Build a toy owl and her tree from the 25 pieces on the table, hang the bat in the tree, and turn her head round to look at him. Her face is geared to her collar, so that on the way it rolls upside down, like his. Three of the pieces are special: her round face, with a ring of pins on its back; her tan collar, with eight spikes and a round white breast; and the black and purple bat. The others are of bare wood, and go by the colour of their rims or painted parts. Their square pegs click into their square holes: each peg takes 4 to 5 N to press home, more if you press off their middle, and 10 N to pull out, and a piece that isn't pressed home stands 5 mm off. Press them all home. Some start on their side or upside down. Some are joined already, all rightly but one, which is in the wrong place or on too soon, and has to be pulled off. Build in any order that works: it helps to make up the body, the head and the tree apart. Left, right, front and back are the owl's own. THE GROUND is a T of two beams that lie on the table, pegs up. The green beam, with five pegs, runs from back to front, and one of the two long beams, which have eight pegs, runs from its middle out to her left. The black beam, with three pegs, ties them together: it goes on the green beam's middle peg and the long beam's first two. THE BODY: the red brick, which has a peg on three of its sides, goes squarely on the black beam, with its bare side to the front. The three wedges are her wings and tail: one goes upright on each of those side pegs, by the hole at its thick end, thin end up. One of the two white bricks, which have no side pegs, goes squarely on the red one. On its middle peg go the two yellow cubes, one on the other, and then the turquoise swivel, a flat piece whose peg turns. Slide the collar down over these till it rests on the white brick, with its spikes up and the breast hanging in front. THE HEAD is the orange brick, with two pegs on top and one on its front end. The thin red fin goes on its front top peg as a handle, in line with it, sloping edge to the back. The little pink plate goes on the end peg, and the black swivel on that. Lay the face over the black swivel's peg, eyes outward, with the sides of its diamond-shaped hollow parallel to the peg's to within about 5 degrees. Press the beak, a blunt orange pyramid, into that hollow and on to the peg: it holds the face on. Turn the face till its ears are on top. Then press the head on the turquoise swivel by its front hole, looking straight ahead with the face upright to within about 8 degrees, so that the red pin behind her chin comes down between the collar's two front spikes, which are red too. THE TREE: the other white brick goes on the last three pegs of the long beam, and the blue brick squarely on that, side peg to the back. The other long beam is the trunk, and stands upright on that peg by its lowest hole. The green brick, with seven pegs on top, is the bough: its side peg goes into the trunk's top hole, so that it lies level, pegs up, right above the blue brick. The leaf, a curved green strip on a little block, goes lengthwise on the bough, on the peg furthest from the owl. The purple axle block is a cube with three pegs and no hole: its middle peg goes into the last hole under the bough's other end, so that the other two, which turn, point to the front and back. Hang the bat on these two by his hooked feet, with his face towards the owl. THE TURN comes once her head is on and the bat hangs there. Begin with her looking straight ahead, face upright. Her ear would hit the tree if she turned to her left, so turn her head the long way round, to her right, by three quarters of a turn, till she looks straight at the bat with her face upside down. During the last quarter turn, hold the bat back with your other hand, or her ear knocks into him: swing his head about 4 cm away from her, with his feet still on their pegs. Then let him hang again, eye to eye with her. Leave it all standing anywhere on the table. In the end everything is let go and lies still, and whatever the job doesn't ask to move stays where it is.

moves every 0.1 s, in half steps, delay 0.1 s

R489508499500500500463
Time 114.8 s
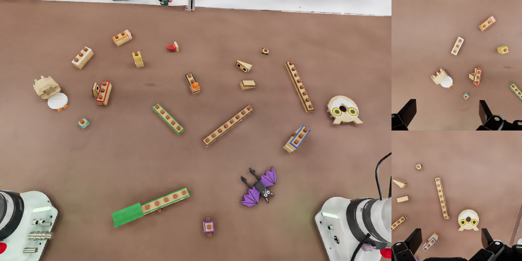C568 R637581390502600499600498503090e628530273 L372578399502600495600498499090e365532287

R478516499500498500463
R449534496500496500464
R421552494502494501481
R390570490502494501500
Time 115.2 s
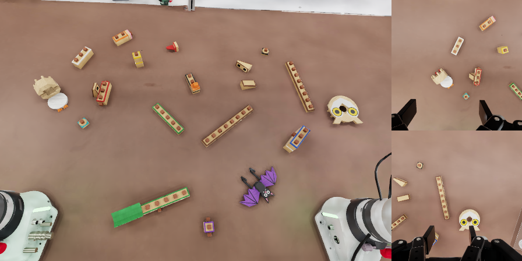C568 R634584390502600499600498505054e627530273 L372578399502600495600498499090e365532287

R369584482502494501500
R359588476502494501500
R359588471502492501500
R362588470504492502500
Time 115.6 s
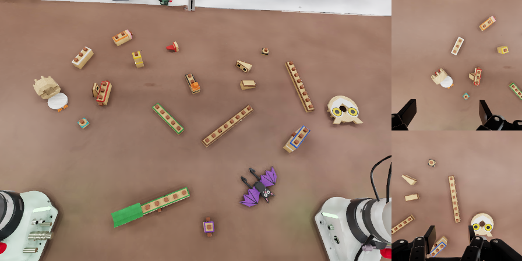C568 R615597391502600498599498510053e625530272 L372578399502600495600498499090e365532287

R365586472504494502500
R367586473504494502500
R366586474504494502500
R365588481501494503500
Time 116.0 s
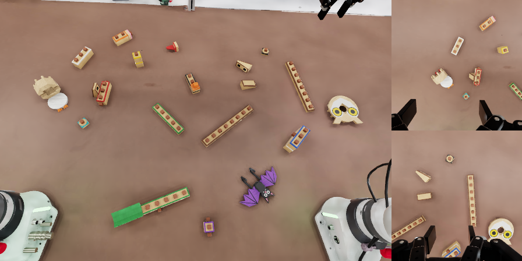C568 R594611387502600499599498515053e621530272 L372578399502600495600498499090e365532287

R364592484501494503500
R363594491501494503500
R362596492502494501500
R363594495502494501500
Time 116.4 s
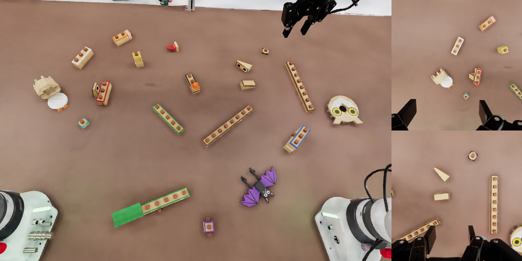C568 R573624384501600499598499520053e617531276 L372578399502600495600498499090e365532287

R365594496503492499500
R366592499503492499500
R365590500501492498500
R361588505501492498500
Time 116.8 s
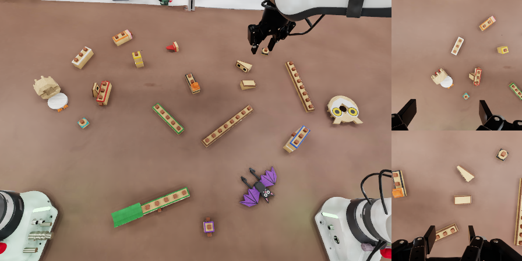C568 R553639381500600499597500525053e612535283 L372578399502600495600498499090e365532287

R357588508503492499500
R354590511502492501500
R354592511502492501500
R354592511502494501500
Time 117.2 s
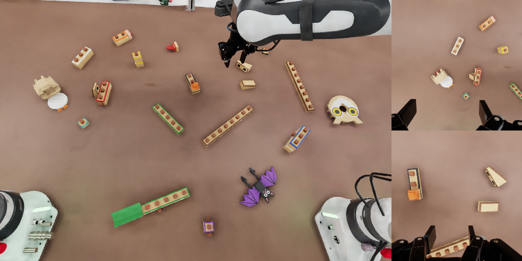C568 R532653378501600499595500531053e603543293 L372578399502600495600498499090e365532287

R354592511502494501500
R364590511502494501500
R376586515502494501500
R406574517
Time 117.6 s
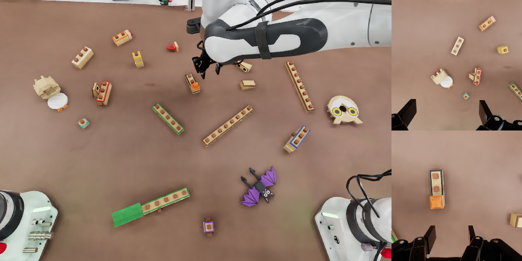C568 R513667376501600498593500536053e593554301 L372578399502600495600498499090e365532287

R431564520
R460544523
R478528523
R490512522505502498500
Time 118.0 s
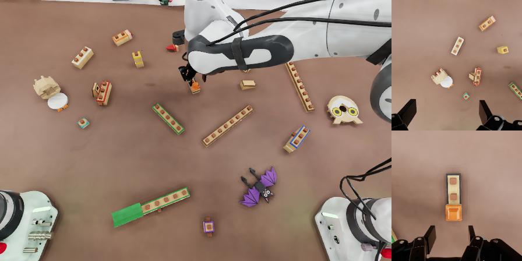C568 R503678376500600497593501538053e587563305 L372578399502600495600498499090e365532287

R493504519507502499500
R493498514507502499500
R492498512
R493498510
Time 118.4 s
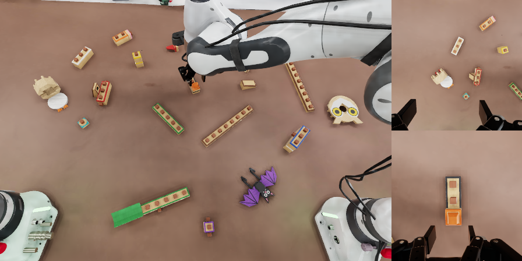C568 R503679377500600498593501538053e586565306 L372578399502600495600498499090e365532287

R495498511
R495498511
R495498511
R496498509
R495498506
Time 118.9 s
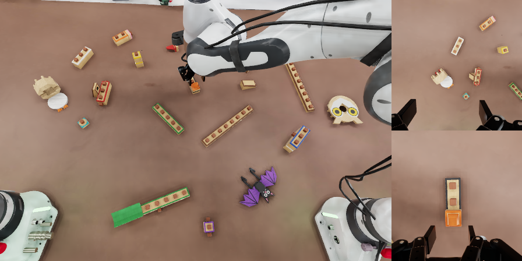C568 R502679378500600499593500537053e586565306 L372578399502600495600498499090e365532287

R496500505
hold
hold
hold
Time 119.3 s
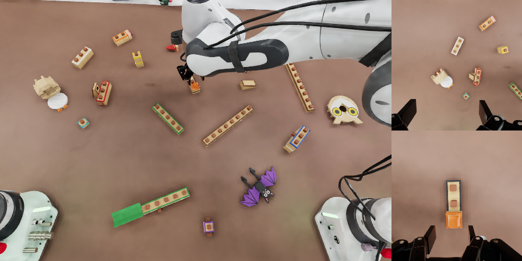C568 R502679379500600500593499537053e585565306 L372578399502600495600498499090e365532287

hold
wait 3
R500514500
R499528502
R498542504
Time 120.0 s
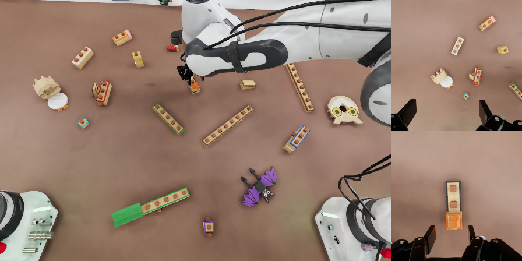C568 R502680379501600500593499537053e585566306 L372578399502600495600498499090e365532287

R496552503
R496552505
R496548503
R496538503
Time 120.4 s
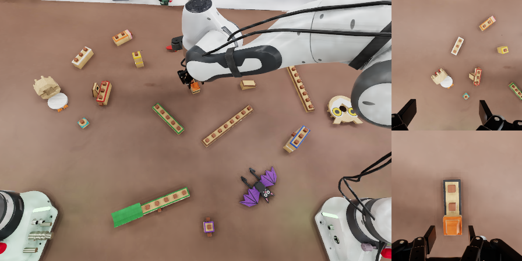C568 R502687379501600500593499537053e584569308 L372578399502600495600498499090e365532287

R496528503
R496518503
R496510503
R496504503
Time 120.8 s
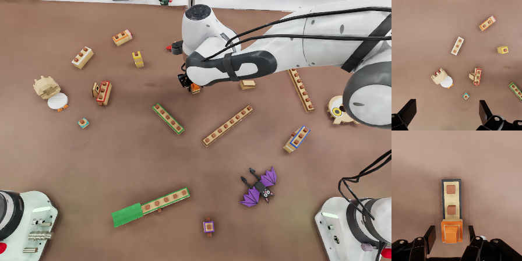C568 R502692379501600500593499537053e583572309 L372578399502600495600498499090e365532287

R498502504
hold
hold
hold
hold
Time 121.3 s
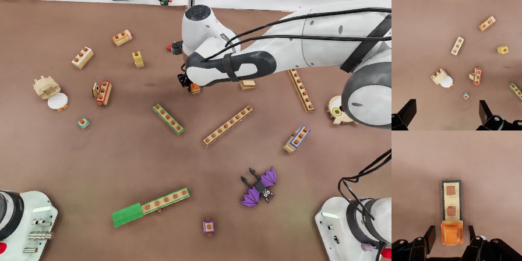C568 R502692379501600500593499537053e583572309 L372578399502600495600498499090e365532287

hold
hold
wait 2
R500500500500500500460
R500500500500500500460
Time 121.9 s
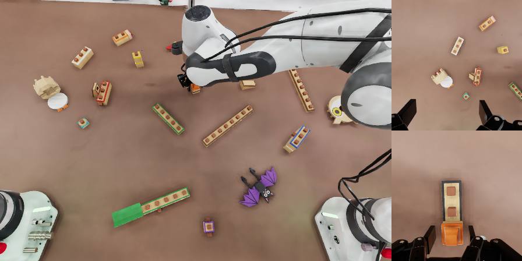C568 R502692379500600500593499537053e583572309 L372578399502600495600498499090e365532287

R500500500500500500460
R500500500500500500465
R500500500500500500469
R500500500500500500469
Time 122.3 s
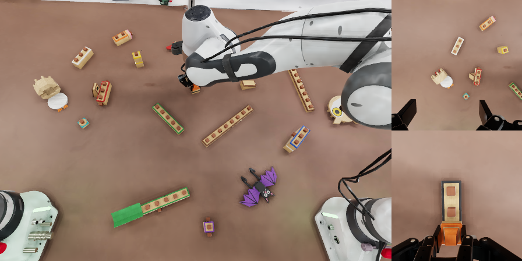C568 R502692379500600500593499537031e583572309 L372578399502600495600498499090e365532287

R500500500500500500469
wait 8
R500494500
R500490500
R500478500
R501466498
R502450496501496498490 L512502497495504496463
R503436493504492495490 L525506494493508492463
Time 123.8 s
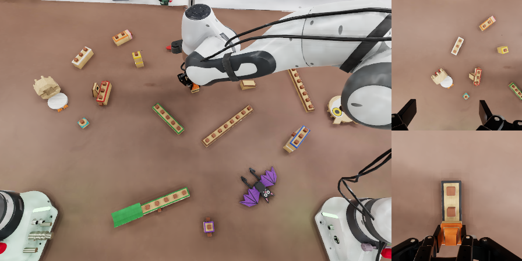C568 R501691380500600501593500537031e583572308 L372578399502600495600498499089e365533287

R503422488513478486490 L559514483480520482465
R505414485524466478490 L590520478472530471482
R500406480537450469490 L622532471463540461500
R499402475547436462490 L640544471459546452500
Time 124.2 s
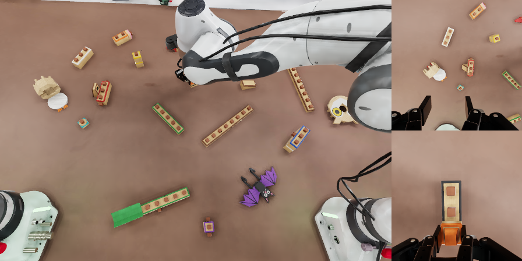C568 R499682382504599511589491545031e582568305 L380581394509598485599489492053e365534291

R493392468554428457490 L647554465455550446500
R489384466556424456490 L648560459455550441500
R482374463555422458490 L644558453456548437500
R479368461555422459490 L641554445456548433500
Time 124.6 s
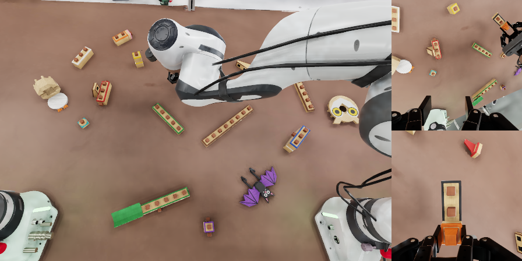C568 R492668380514589543564459565031e577561294 L402589387527587459589461476053e366541302

R473364454555422459490 L639544435457546427500
R469362448555422459490 L635536429456544420500
R464362435552424460490 L629530428457540413500
R460364426550426459490 L624528426455538408500
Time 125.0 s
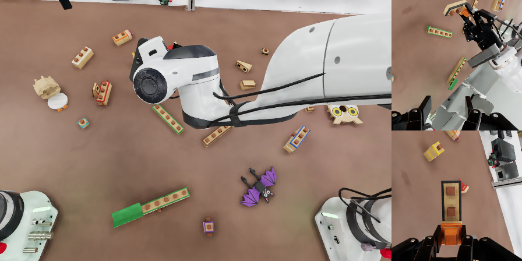C568 R482648375506568573528428564031e577552282 L423598377541562434563428471053e367550313

R461368413549428461490 L614526428455532404500
R462374407548428463490 L606526430454526401500
R465382397548430463490 L593532440455518399500
R470388391548432463490 L581540445455512399500
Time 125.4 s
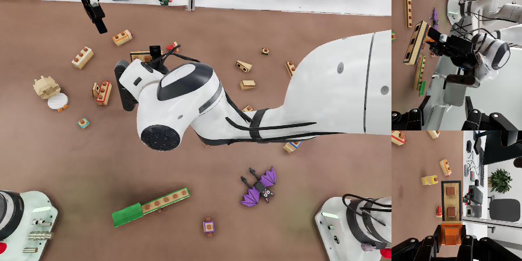C568 R470628363484545588494411544031e581545272 L441604367548525416520403483053e368561322

R480402393542440467490 L565540451461506409500
R487414397539448470490 L554536455465502419500
R502436421530462474490 L540516461474498442500
R510454441523472480490 L530498464484498459500
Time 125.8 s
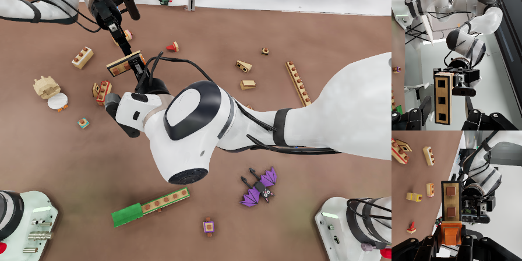C568 R461614348461527588473405517031e587539266 L453614359547488413478403502053e368575330

R518474466514484484490 L518480471491496476500
R524486482508492488490 L509470476498496486500
R526492492503496488490 L506468483499496493500
R525494494502498490490 L503472484500496496500
